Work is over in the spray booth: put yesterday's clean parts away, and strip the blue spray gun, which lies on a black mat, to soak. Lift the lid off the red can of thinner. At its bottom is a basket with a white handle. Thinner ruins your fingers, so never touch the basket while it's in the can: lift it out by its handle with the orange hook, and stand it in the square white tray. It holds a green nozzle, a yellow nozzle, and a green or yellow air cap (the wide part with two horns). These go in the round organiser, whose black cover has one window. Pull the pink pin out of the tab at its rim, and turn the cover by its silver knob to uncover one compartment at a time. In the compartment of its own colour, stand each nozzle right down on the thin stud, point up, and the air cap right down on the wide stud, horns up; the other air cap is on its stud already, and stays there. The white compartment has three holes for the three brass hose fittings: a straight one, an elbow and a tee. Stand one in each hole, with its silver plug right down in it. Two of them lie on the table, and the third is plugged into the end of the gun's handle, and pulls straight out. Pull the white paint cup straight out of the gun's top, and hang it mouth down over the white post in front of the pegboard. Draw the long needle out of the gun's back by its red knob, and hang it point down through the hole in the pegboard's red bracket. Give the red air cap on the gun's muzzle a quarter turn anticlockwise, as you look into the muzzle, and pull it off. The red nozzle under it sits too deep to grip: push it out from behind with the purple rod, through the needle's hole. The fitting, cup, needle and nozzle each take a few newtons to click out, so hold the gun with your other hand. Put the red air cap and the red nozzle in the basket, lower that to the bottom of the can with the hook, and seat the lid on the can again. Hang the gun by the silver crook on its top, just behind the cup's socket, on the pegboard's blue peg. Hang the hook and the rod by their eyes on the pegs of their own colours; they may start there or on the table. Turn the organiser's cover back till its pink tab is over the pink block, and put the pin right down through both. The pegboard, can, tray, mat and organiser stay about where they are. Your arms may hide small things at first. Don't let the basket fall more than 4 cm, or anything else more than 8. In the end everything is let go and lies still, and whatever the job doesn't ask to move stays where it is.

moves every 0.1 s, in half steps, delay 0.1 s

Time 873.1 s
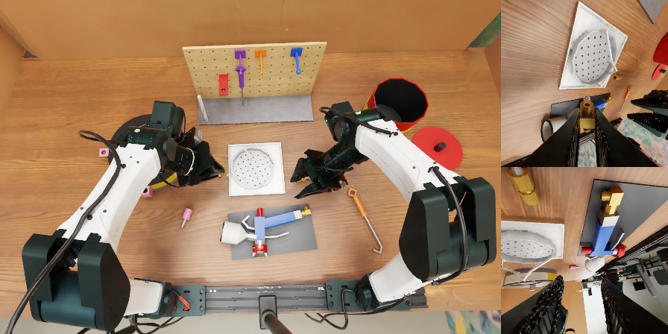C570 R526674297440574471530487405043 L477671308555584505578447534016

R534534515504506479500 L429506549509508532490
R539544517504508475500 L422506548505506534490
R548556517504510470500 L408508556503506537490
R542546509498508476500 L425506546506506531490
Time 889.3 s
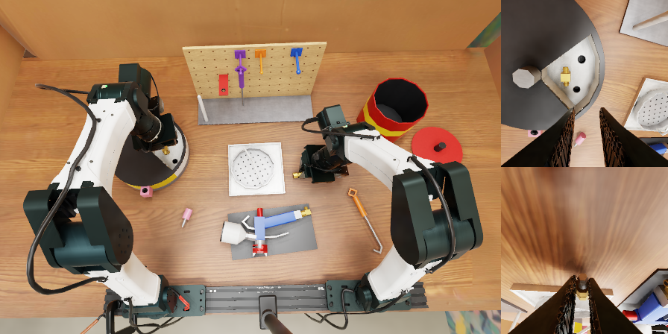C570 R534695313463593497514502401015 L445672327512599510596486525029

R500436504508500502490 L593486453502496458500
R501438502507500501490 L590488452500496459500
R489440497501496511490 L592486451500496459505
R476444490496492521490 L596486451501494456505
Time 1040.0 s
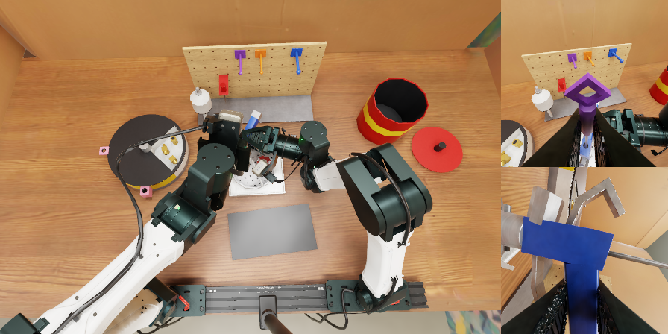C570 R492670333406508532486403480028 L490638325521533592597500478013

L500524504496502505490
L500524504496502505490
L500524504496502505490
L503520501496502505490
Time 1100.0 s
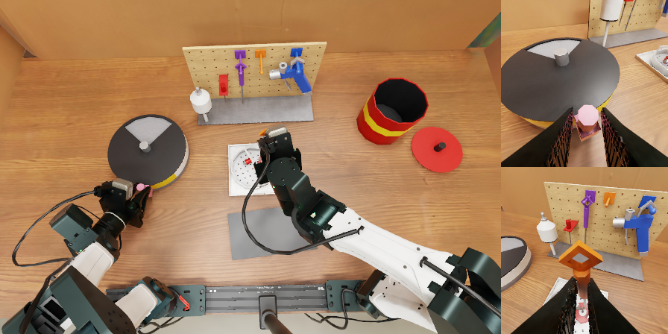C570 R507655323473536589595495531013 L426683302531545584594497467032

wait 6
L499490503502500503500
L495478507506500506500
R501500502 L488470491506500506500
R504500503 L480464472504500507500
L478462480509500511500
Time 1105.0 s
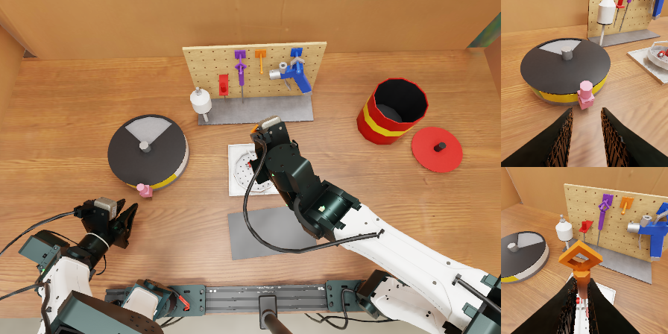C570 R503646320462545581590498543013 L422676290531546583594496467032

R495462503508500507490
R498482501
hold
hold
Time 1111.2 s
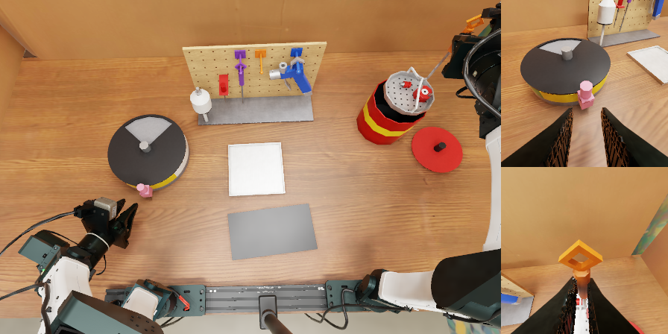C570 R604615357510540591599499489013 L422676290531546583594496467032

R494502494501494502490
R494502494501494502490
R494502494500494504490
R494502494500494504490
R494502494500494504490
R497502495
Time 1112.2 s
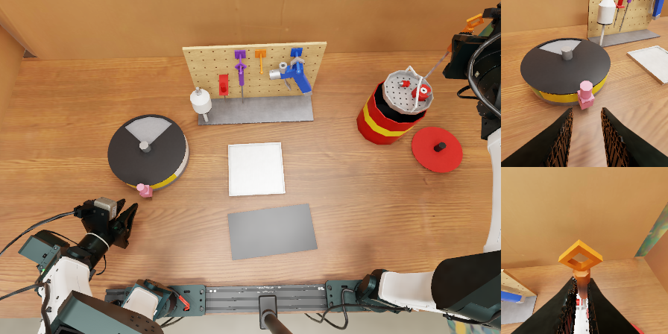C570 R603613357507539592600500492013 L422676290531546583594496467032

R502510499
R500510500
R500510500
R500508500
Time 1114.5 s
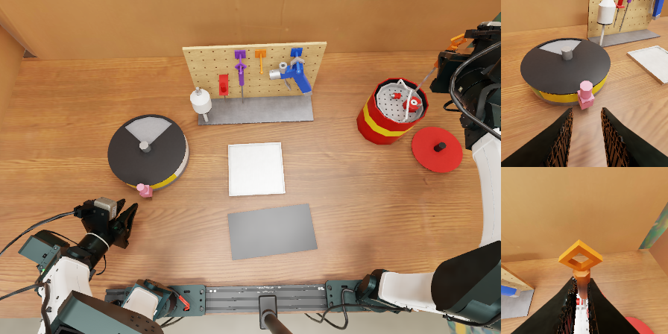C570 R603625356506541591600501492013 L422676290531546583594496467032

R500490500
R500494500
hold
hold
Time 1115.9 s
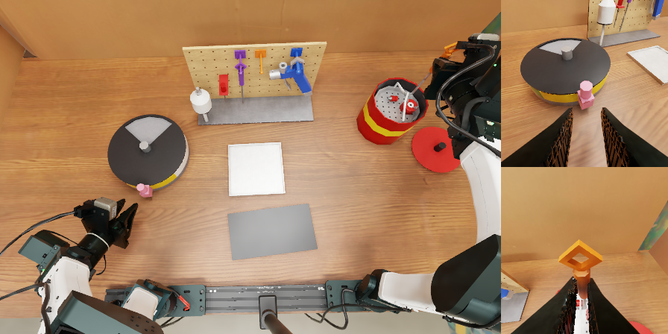C570 R603632357508537592600500492013 L422676290531546583594496467032

R501612506489498504490
R501610506488500502490
R503598505488500502490
R502586503489500504490
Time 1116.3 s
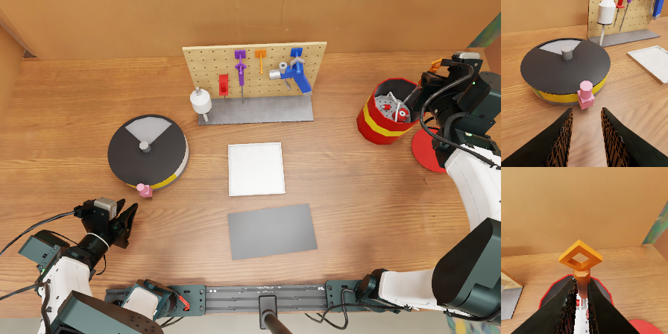C570 R603643357508538592600500492013 L422676290531546583594496467032

R500572504490498503490
R500566504490498503490
R500568504490500503490
R500570504490500503490
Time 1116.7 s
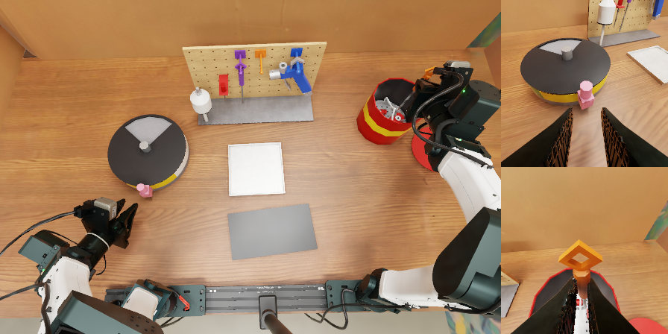C570 R603649357508538592600500492013 L422676290531546583594496467032

R501564502489500504490
R499562503489498504490
R504562503489500501490
R504562503488500502490
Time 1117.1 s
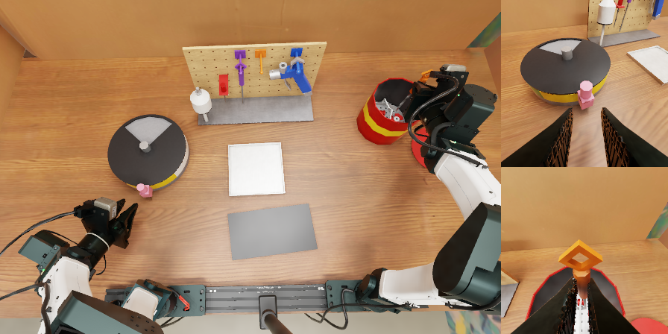C570 R603651357507537592600501492013 L422676290531546583594496467032

R502546499491500500490
R502532499493500499490
R503532498493500499490
R503532498493500499490
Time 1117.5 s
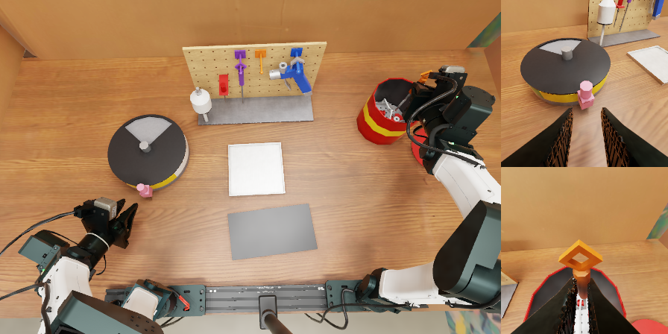C570 R603652357507537593600501492013 L422676290531546583594496467032

R502532499493500499490
R502532499493500499490
R502532499493500499490
R503532498491500500490
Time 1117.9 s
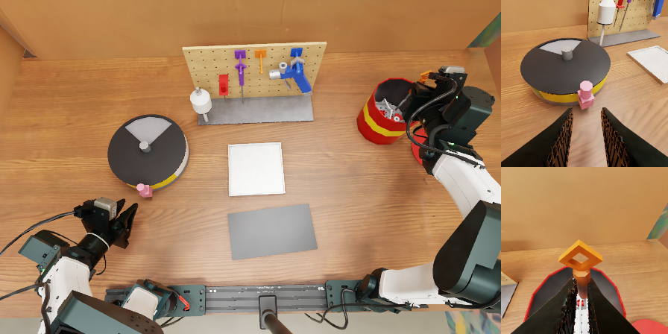C570 R603652357507536593600501492013 L422676290531546583594496467032

R503532498491500500490
R502530499493500499490
R502530499493500499490
R502526499494500501490
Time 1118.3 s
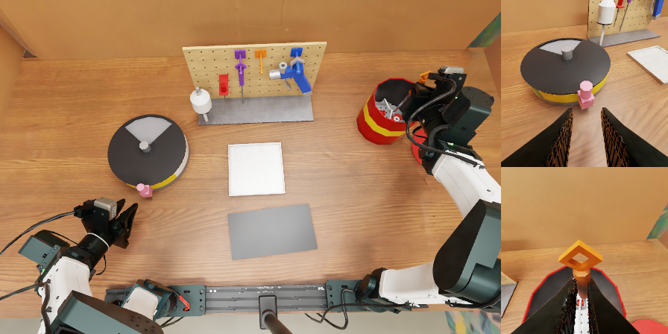C570 R603653357507537593600500492013 L422676290531546583594496467032

R502518499
R501510497
R501504497
hold
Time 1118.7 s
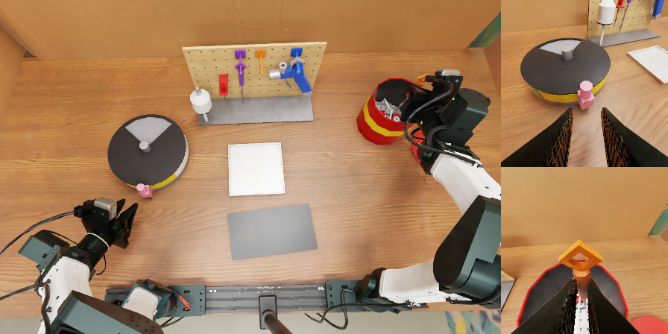C570 R603656357507539592600501492013 L422676290531546583594496467032

hold
hold
R515500498498508497490
R531502494497516495490
R539502492496522493490
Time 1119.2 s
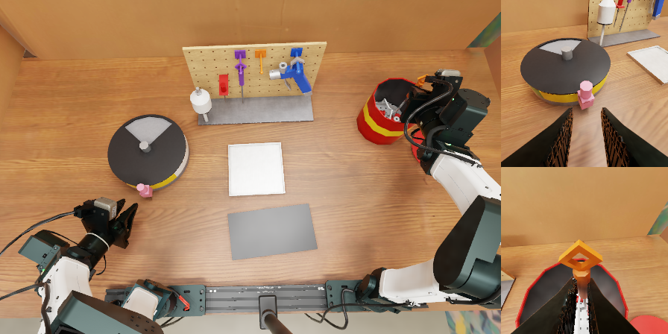C570 R603656357508539592600500491013 L422676290531546583594496467032

R542502493495524491490
R533500493496518493490
R523500496498512497490
R515476503504506495490
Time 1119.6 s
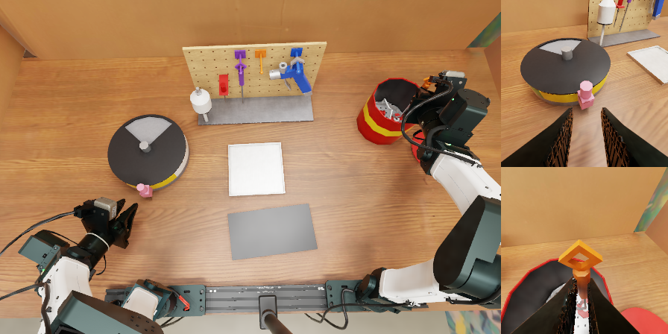C570 R607656356518540590598496482013 L422676290531546583594496467032

R514454508509504495490
R511436508509504495490
R510416506509504495490
R510388506513502495490
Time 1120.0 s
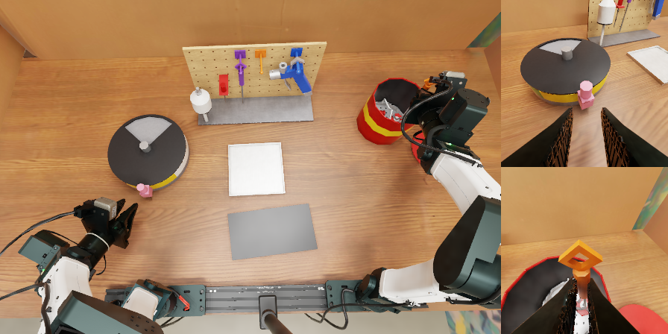C570 R608657355519543588598496481013 L422676290531546583594496467032

R508362507517502493490
R507370505515502494490
R507390501511502496490
R504418500510502497490
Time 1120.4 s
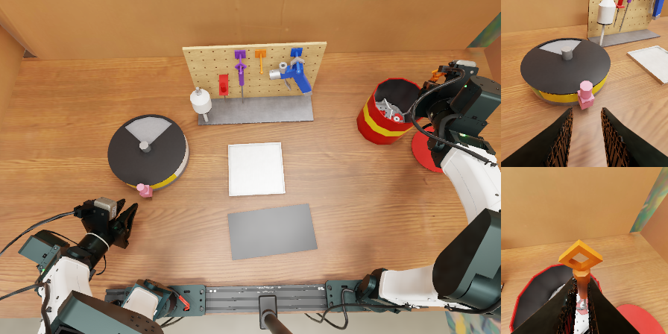C570 R608649355519545588598496481013 L422676290531546583594496467032

R505432502511502496490
R506434503513502495490
R506434503513502495490
R506434503513502495490
R506432503513502495490
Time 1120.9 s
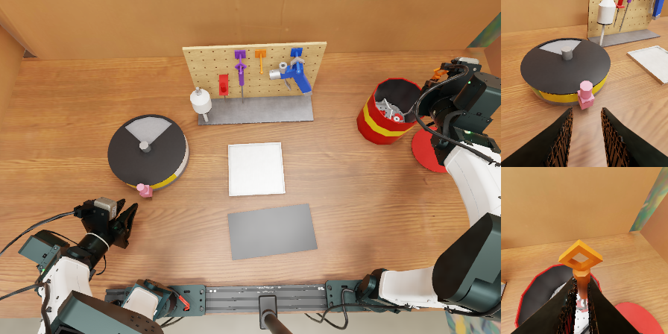C570 R608647355518546587598496481013 L422676290531546583594496467032

R506440503513502495490
R504462500508502498490
R504488500
R503504501
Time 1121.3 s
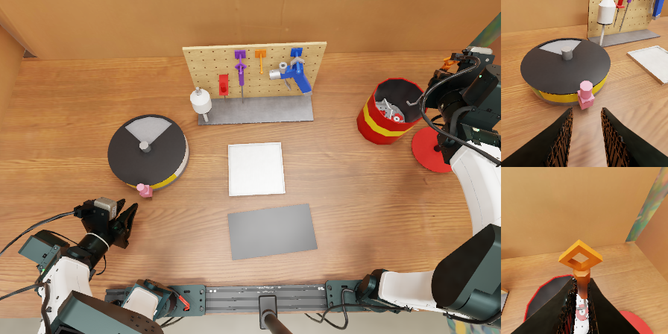C570 R609639355520540589598495480013 L422676290531546583594496467032

R503506501
R501506502
R501504502
R500506500
R500506500
R500506500
R500506500
R500506500
R500506500
R500476500
R500446500
R493406504503498498490
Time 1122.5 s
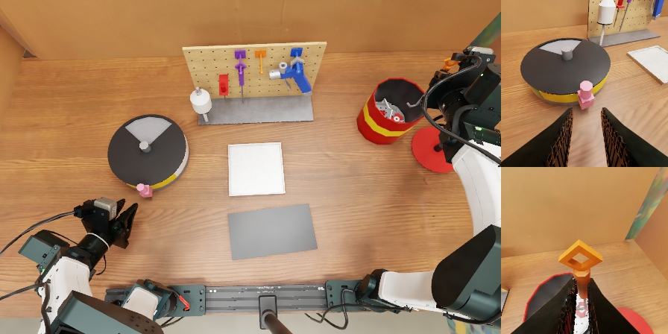C570 R609638355520543588598496480013 L422676290531546583594496467032

R488382507508496498490
R459420500505496497490
R433464494503496498490
R411504488498496501490
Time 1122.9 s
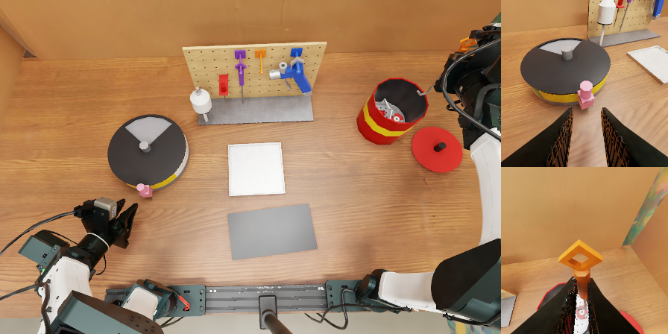C570 R607625356520542589598495480013 L422676290531546583594496467032

R405522487
R409534485497500502490
R413536487497500504490
R441526489
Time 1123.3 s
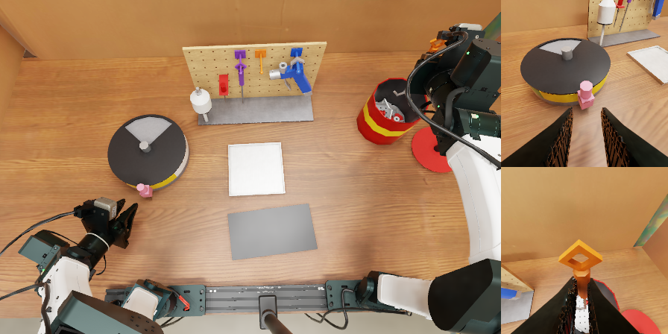C570 R592626356516542589599495484013 L422676290531546583594496467032

R443524488
R436526488500502500490
R421542489498498501490
R421554494494498501490
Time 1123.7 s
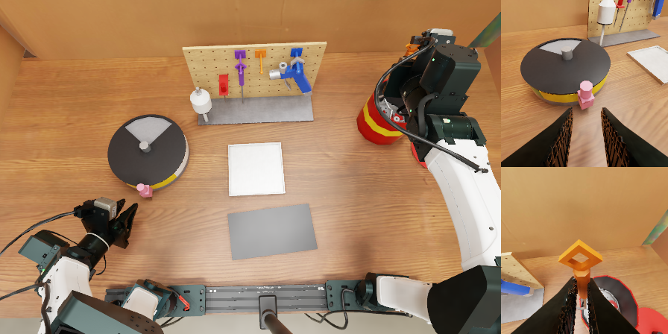C570 R581629356515542589599495485013 L422676290531546583594496467032

R428564494491500500490
R448554497493500499490
R448560497493500499490
R441564497491500500490
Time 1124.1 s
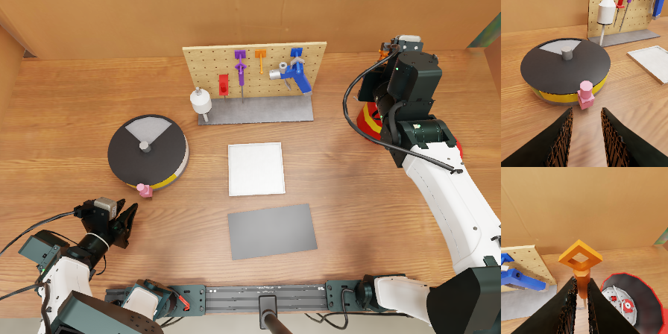C570 R570632356513542590599496488013 L422676290531546583594496467032

R426570495491498500490
R424570495491498500490
R428570494491498500490
R431570495493498499490
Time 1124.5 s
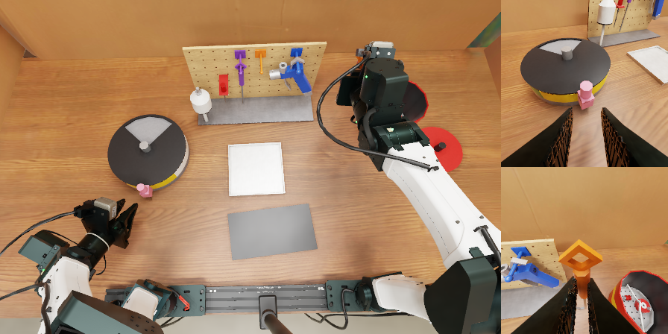C570 R558636356510542590599496490013 L422676290531546583594496467032

R431572495493498499490
R428574494492498498490
R426560498495498498490
R426544503498498501490
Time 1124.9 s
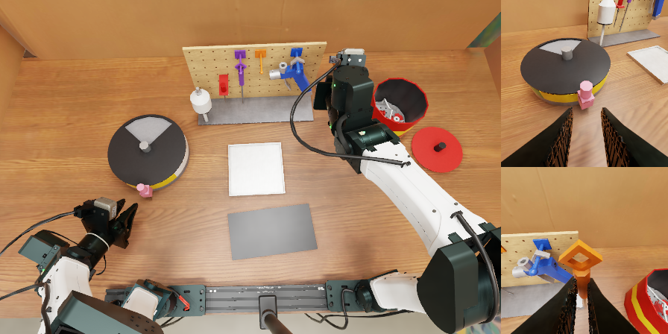C570 R546641357507541591600497493013 L422676290531546583594496467032

R429542503498496501490
R429542503
R427540504501496502490
R423538506
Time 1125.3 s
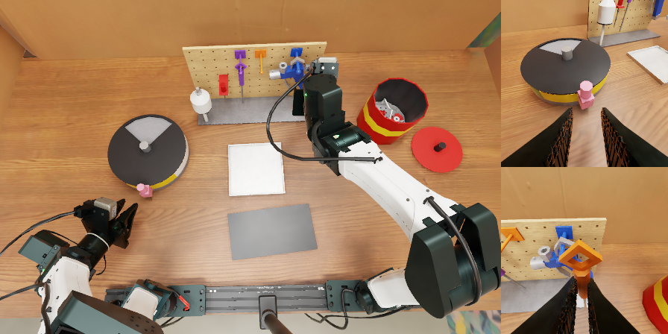C570 R535648358505542590600497497013 L422676290531546583594496467032

R419538507501496502490
R417540507501496502490
R422538505501494502490
R431536504
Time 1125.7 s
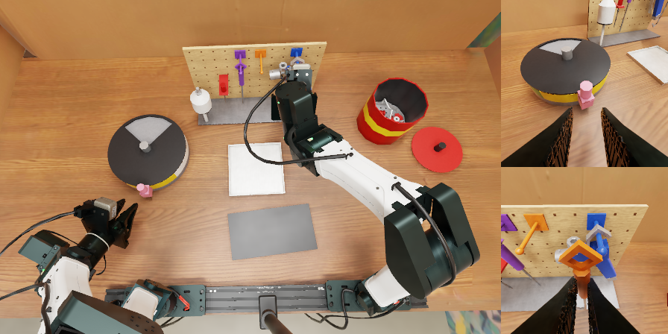C570 R522654359501542591600497500013 L422676290531546583594496467032

R442530503501498502490
R449524503504498503490
R456522504
R469516501
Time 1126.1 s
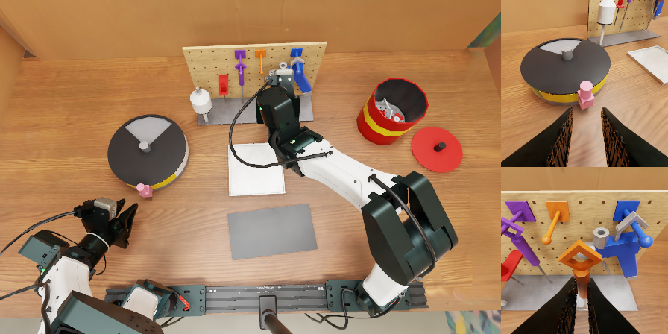C570 R514658359499542591600498502013 L422676290531546583594496467032

R472512500
R472504500503498501490
R469502501
R468508500501496502490
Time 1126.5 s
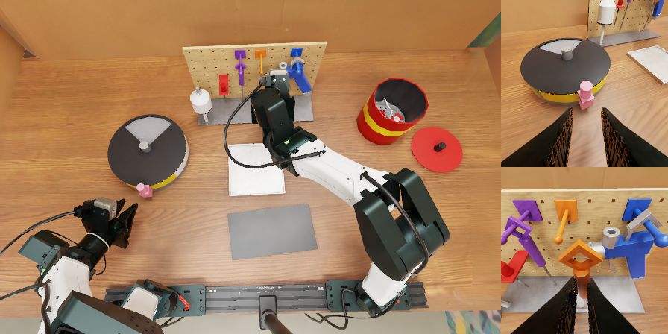C570 R511658360498541591600499503013 L422676290531546583594496467032

R468508500
R469510497501498502490
R471510498
R477512497
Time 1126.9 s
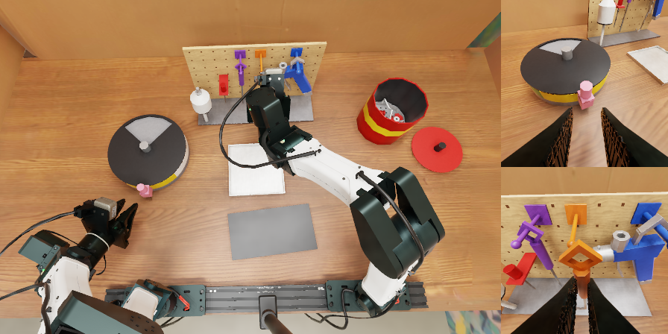C570 R508658360497540592600500504013 L422676290531546583594496467032

R483510498
R487510498
R486510496
R486512496
R486512496
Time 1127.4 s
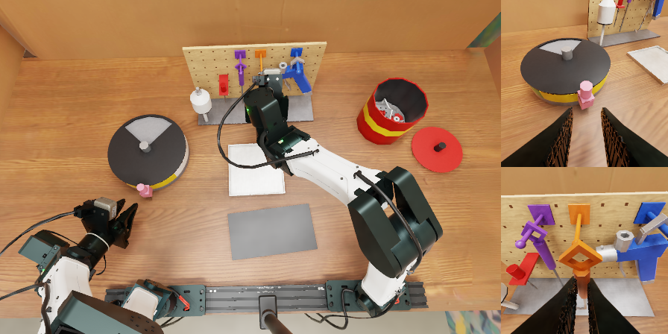C570 R507658360497540592600500504013 L422676290531546583594496467032

R489510497
R493504499
hold
hold
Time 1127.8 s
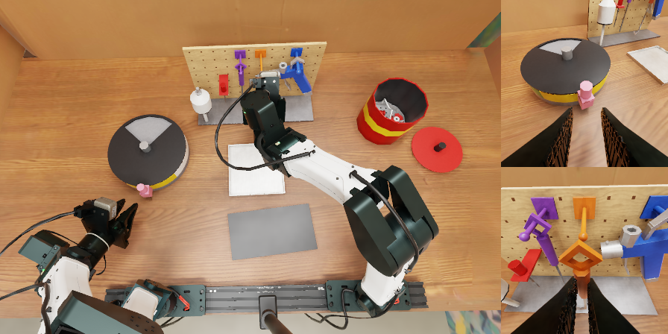C570 R506659360497540592600499504013 L422676290531546583594496467032

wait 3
R503502505
R506500510
R511502515497500499490
R511502515
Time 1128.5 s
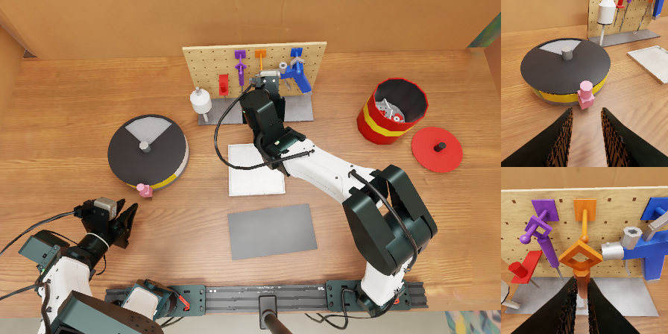C570 R506659361497539592600500504013 L422676290531546583594496467032

R508500514
R509502516495500498490
R509504516495498498490
R509504511
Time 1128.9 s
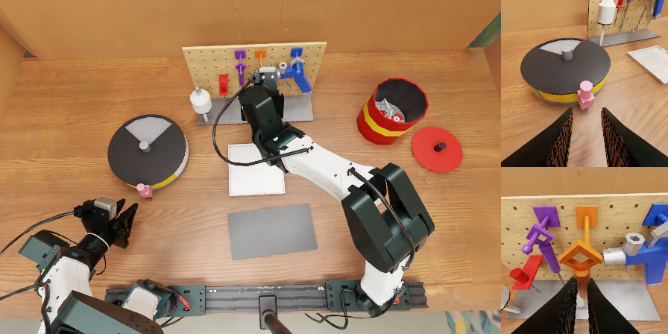C570 R505658362497539592600500503013 L422676290531546583594496467032

R508506507
R507510505495498498490
R509510504495498498490
R509510504
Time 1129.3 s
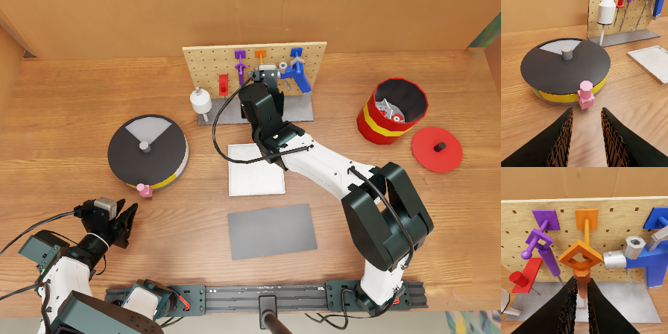C570 R505657363497539592600500503013 L422676290531546583594496467032

R508508502
R506506503
R503504501
hold
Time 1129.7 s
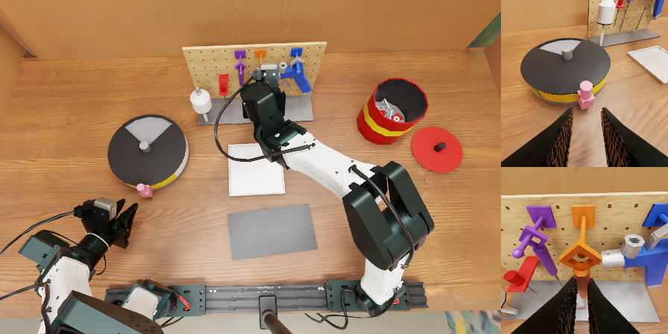C570 R506658364497541591600500504013 L422676290531546583594496467032

hold
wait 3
R501500506
R501498513503500501490
R499498514
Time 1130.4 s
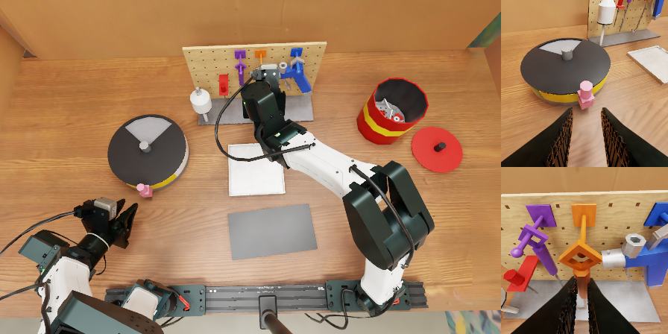C570 R506659364496541591600500504013 L422676290531546583594496467032

R499502514504500500490
R497502515
R498500513
R499498510
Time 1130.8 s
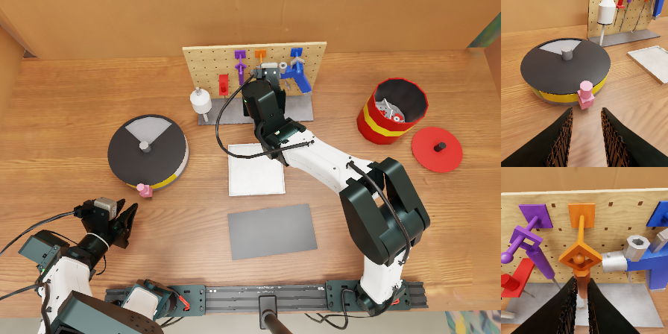C570 R506660366496541591600500504013 L422676290531546583594496467032

R499496507
R498496505
R499496503
R499496503
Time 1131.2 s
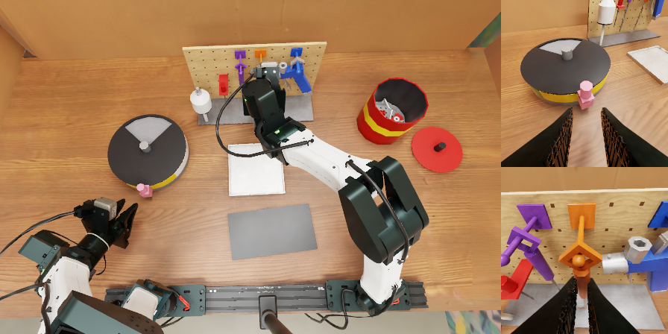C570 R506660366496541591600500504013 L422676290531546583594496467032

R499496503
hold
hold
hold
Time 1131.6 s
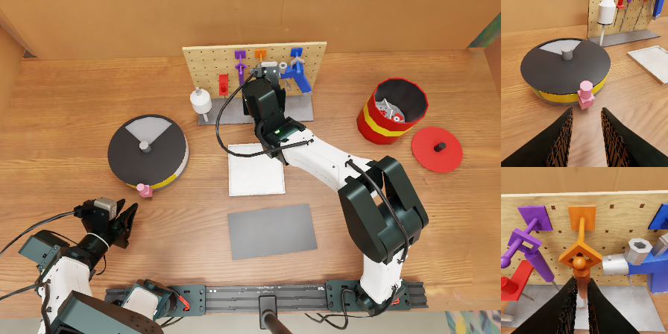C570 R506660367496540592600500504013 L422676290531546583594496467032

hold
R499498510
R500500516
R499500519
R500504516
R498508513
